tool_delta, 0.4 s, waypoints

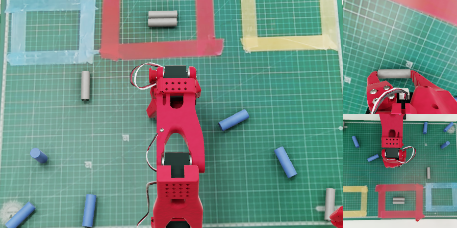R -9 852 246, 0 100 2, 93 0 37, 48. Camera 871, -1 96 26, 100 1 0

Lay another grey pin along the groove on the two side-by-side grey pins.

R504499492501498500494
